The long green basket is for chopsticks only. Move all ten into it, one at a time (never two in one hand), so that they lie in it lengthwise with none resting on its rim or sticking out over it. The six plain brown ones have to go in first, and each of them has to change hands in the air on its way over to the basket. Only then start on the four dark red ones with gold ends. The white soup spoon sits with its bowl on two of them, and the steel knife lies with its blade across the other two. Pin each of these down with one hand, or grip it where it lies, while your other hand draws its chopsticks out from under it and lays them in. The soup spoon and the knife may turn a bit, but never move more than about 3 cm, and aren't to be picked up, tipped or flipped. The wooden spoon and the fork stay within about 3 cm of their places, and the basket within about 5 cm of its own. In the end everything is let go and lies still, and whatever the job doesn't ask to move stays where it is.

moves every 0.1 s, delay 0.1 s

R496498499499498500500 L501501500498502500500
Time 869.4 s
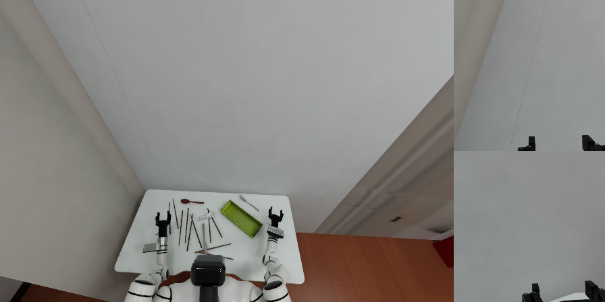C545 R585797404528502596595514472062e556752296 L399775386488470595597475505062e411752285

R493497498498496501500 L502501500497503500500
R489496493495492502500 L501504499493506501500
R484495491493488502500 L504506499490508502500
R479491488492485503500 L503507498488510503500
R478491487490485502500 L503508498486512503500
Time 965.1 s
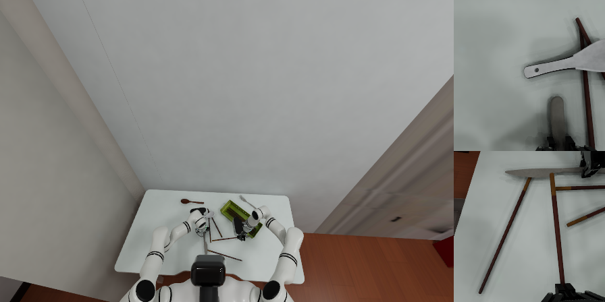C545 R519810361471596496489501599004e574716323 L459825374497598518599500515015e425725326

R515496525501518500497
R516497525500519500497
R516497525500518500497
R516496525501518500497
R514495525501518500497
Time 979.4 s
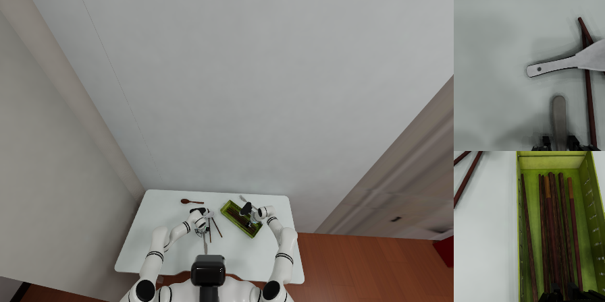C545 R535820386479596517564500577015e569720324 L459824374497598517599501516026e425724326

R499474500 L499476502501496498500
R497464499 L499468504501492496500
R487471497501503499508 L495475508501490495500
R477482493501505499508 L494486510500489495500
R471489490501504499505 L494492509500489495500
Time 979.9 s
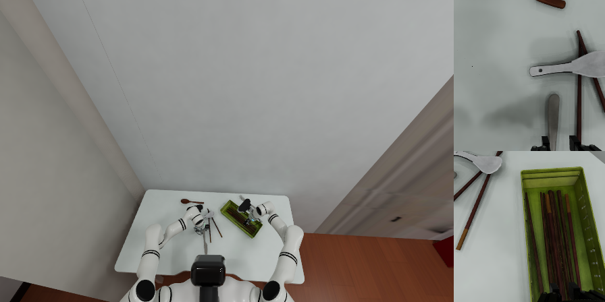C545 R530808384479596518568501574019e573713325 L459814373501599516596495527029e418721327

R470494491501504499500 L497494509500489495500
R468500490501504499500 L497496510500488495500
R465504488500504500500 L497497511501488495500
R464504488500504500500 L497497511501488495500
R465504488500505499500 L497496510500488495500
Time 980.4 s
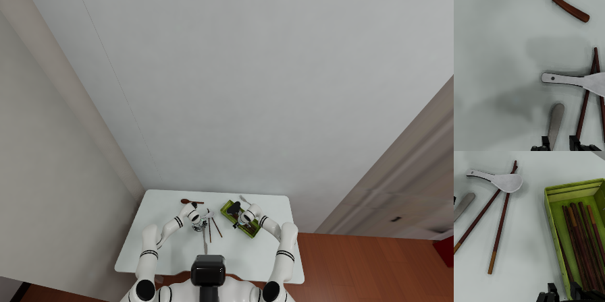C545 R514807379482596520575501566022e568712327 L457812376506599516588487546029e416720327

R464505488500504499500 L497496510500489495500
R464505488500504500500 L497497511501489494500
R464505487500505500500 L496497511501488494500
R464505487500505499500 L495497511500488495500
R466513491500505499500 L496496512500486494500
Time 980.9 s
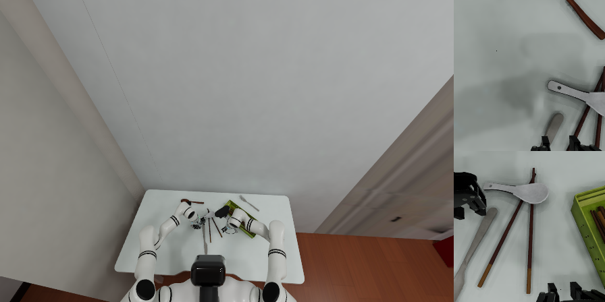C545 R497809373485597521583501556022e556715330 L456811380512598517575480563029e413721326

R470521494500506499500 L496495513500484493500
R482516496500504500500 L496497510501490496500
R490511498500501500500 L496497510501489495500
R498512504501502500500 L497495513500485493500
R498509502 L494495515500483493500
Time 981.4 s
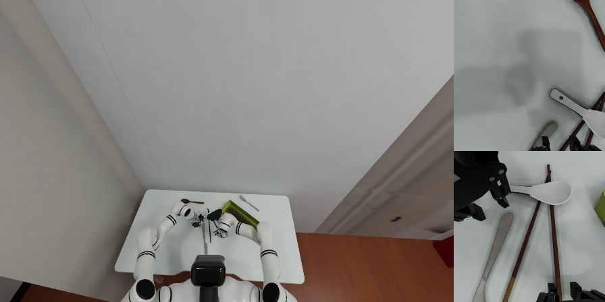C545 R487816371487597522587500549022e544719330 L455810384518597519556475579029e411722325

R499504500 L495495515500483493500
L495496514500483492500
L494496514501483492500
L495499512501482493500
L498501511500483493500
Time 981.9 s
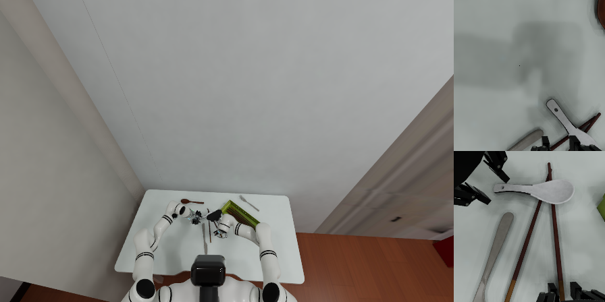C545 R487818371487597523587500549022e543721330 L452809390524594524524470592029e409723323

L501504510500484493500
L502507509500483492500
L502508507500485493500
L501507506500487495500
L502505505501489496500
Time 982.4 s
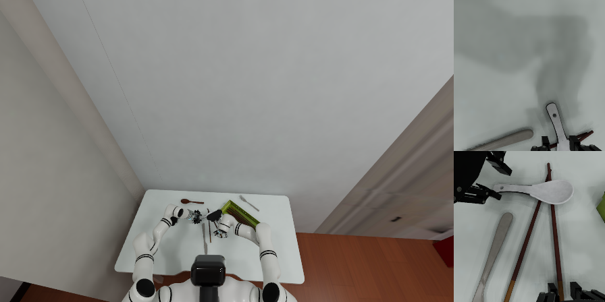C545 R487818371487597523587500549022e543721329 L453812393528591530493471595029e408727321

L503505505501490495500
L503505505501490495500
L501504505501492497500
L502502504501495498500e499500500
L502501505501495498500
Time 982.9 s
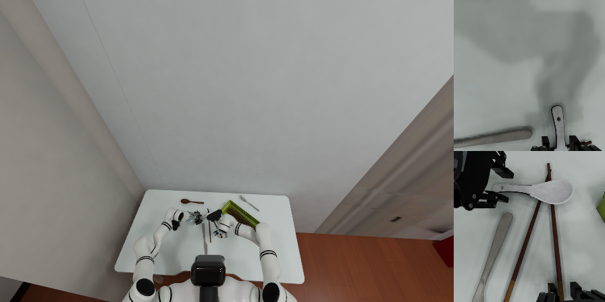C545 R487818371487597523587500549022e543721329 L454815394528590534475473593029e408730318

L500498506501497498500
L499497505
L500497504
L500497504
L500497504
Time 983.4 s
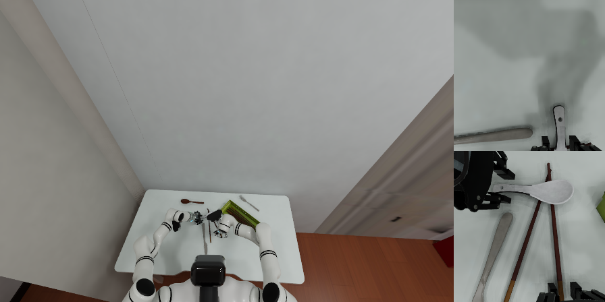C545 R487818371487597523587500549022e543721329 L454816394529589535471473592029e408730318

L500498503
L500498502
hold
hold
hold
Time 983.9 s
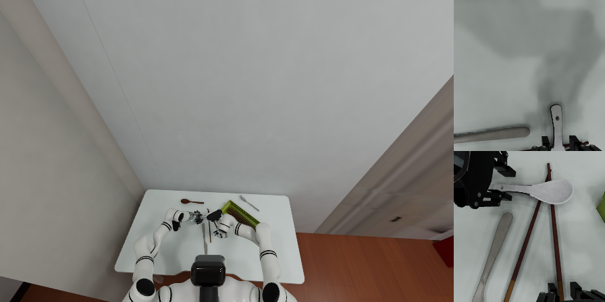C545 R487818371487597523587500549022e543721329 L454815395529589536471473592029e409730318

hold
L501503502
L502507505501500501500
L505511505
L507512504
L506509502
L506507502
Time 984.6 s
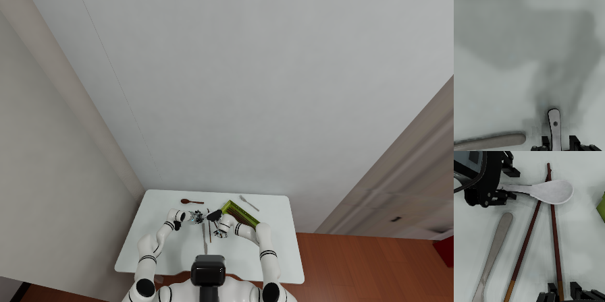C545 R487818371487597523587500549022e543721329 L455819398528589537471471591029e413730320

L504507502
L504506501
L504504500
L504504500
L503505501501500500492
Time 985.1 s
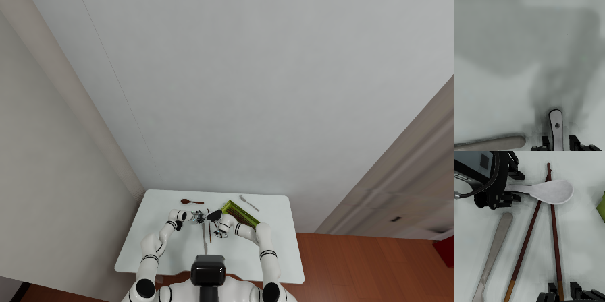C545 R487818371487597523587500549022e543721329 L456821399528589537471471591029e416730321

L504505501501500499492
L502505499500500500494
L501504499
L502502500500500500489
L502502499500500499489
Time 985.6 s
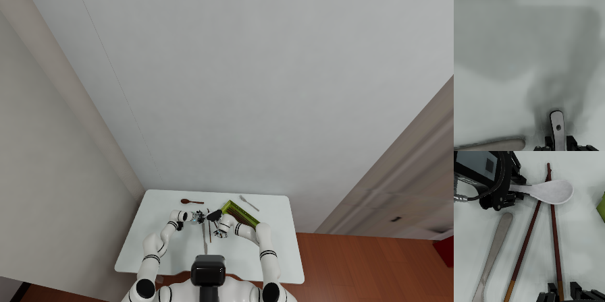C545 R487818371487597523587500549022e543721329 L456823400528588538471470591019e418730321

L502502499499500499493
L500502498499500500495
L500501498500500500495
L501501498500501500495
L498502499499500501504
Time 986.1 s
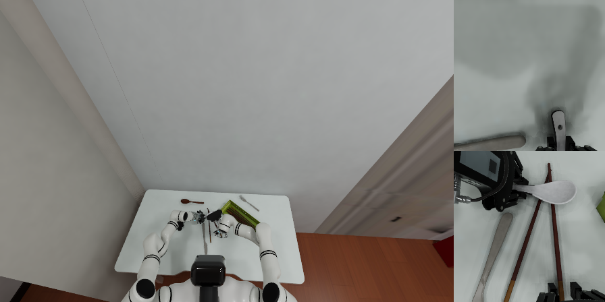C545 R487818371487597523587500549022e543721329 L457823400529588538471470591015e418730321

L499501499
L500501498
hold
hold
hold
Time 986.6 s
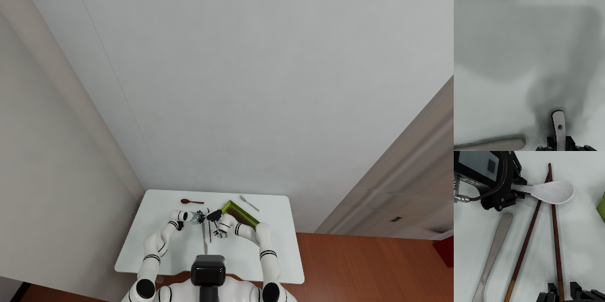C545 R487818371487597523587500549022e543721329 L457823400528588538471470591015e419730321

hold
R500504501
R500507503
R499511502
R498512502
R497510500
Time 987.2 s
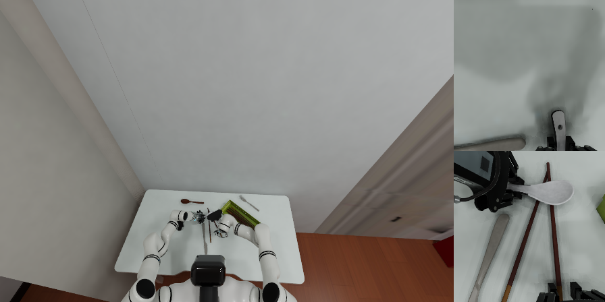C545 R487821373488596523587500549022e542722329 L457823400528588538471470591015e419730321

R497507499
R497506498499500500490
R499505499499500500490
R498503499500500500494
R498501499
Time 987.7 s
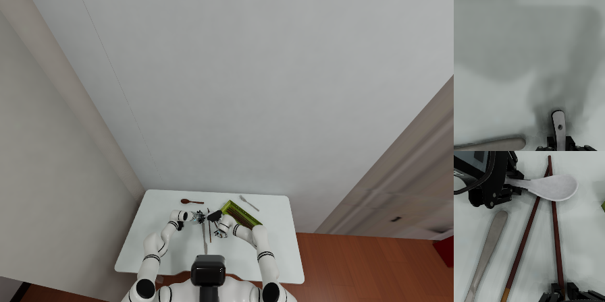C545 R487824373488597523587500548013e539724328 L457823400528588538471471591015e419730321

R498502499500499500488
R498502499500499500488
R501500494500500500495
R504498489500500501495
R511498478499499500495e523494503
